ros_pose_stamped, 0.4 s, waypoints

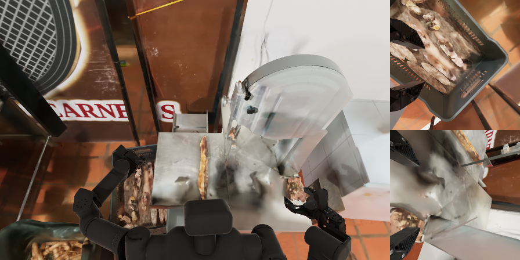R 270 -434 674, 74 31 -60, 40 -92 2, 108. L 514 380 399, 27 8 -96, 78 -60 17, 67. Camera -96 40 1735, 55 -1 -83, 1 -100 1
right_pose: {position: {x: 0.2696, y: -0.4344, z: 0.6739}, orientation: {x: -0.873, y: -0.189, z: -0.441, w: 0.082}}
right_gripper: {position: 0.1080}
left_pose: {position: {x: 0.5140, y: 0.3801, z: 0.3985}, orientation: {x: 0.884, y: 0.446, z: 0.141, w: 0.028}}
left_gripper: {position: 0.0667}

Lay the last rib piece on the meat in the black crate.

left_pose: {position: {x: 0.5201, y: 0.3682, z: 0.4485}, orientation: {x: 0.896, y: 0.417, z: 0.145, w: 0.045}}
left_gripper: {position: 0.0678}
